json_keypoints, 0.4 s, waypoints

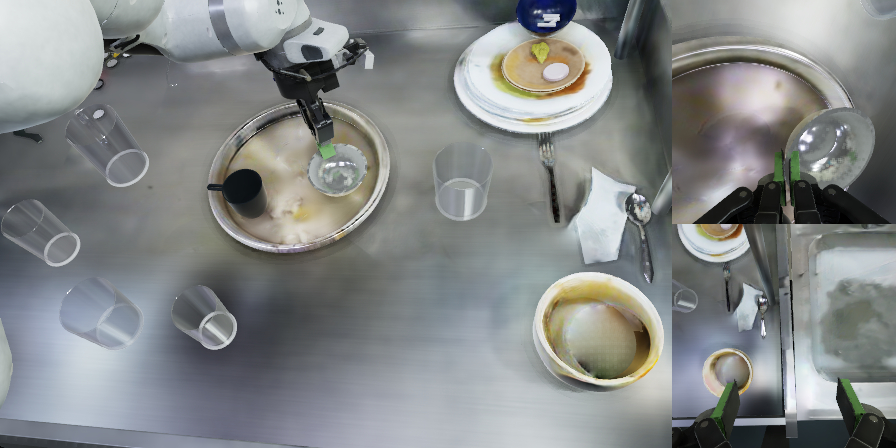R 346 -361 404, 49 0 -87, 1 -100 0, 87. L 617 203 80, -20 -16 -97, -84 -47 26, 7. Camera 0 -1 721, 57 21 -79, 13 -98 -17
{"right": {"points": [287.4, -361.2, 509.2, 345.3, -307.1, 404.3, 346.2, -414.5, 404.3]}, "left": {"points": [641.7, 222.8, 195.9, 605.9, 197.2, 83.5, 628.4, 209.8, 76.6]}}

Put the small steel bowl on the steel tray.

{"left": {"points": [648.8, 222.0, 157.4, 616.2, 197.0, 44.2, 633.1, 206.5, 39.0]}}
